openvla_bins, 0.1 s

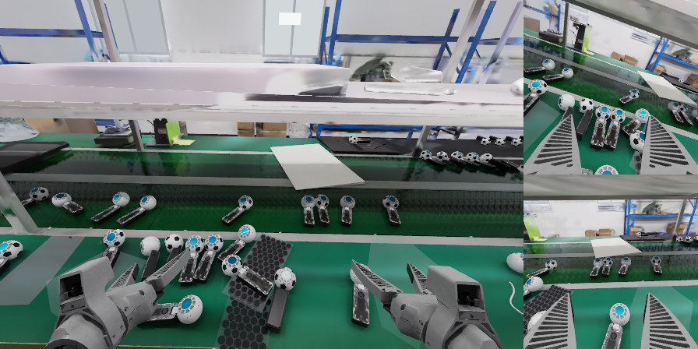R 282 217 495, 2 -13 99, 100 5 -1, 119. L -236 204 496, 2 -12 99, 95 -29 -5, 119. Base. Camera 632, 2 -87 -49

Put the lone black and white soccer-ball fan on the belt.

128 128 128 128 128 128 253 128 128 128 128 128 128 253 132 126 128
